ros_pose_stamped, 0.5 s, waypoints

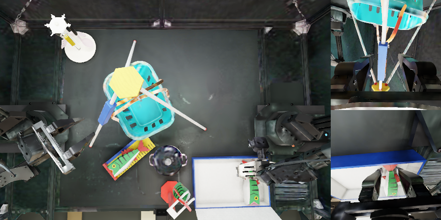R -163 -336 28, -13 0 -99, 3 -100 -1, 40. L 1 213 285, 55 -77 -32, 79 61 -10, 44. Camera -1 3 888, 9 -1 -100, 0 -100 1
right_pose: {position: {x: -0.1632, y: -0.3361, z: 0.0279}, orientation: {x: -0.998, y: -0.017, z: 0.067, w: 0.003}}
right_gripper: {position: 0.0400}
left_pose: {position: {x: 0.0011, y: 0.2128, z: 0.2851}, orientation: {x: 0.332, y: 0.742, z: -0.291, w: 0.505}}
left_gripper: {position: 0.0438}

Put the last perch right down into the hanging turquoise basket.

right_pose: {position: {x: -0.1515, y: -0.3441, z: 0.0174}, orientation: {x: -0.999, y: -0.022, z: 0.045, w: -0.009}}
right_gripper: {position: 0.0058}
left_pose: {position: {x: 0.0009, y: 0.2128, z: 0.2850}, orientation: {x: 0.333, y: 0.742, z: -0.293, w: 0.503}}
left_gripper: {position: 0.0443}
